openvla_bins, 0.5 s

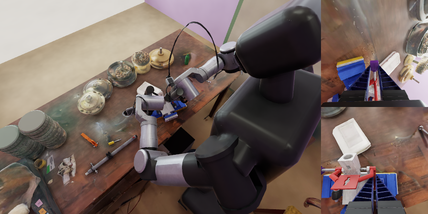R 67 -50 1039, -22 9 97, 91 -35 24, 8. L -98 -3 1008, -21 8 97, -36 -93 -1, 24. Camera 910, 0 -53 -85

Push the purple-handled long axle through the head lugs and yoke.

128 128 128 128 128 128 0 138 124 130 128 128 128 0
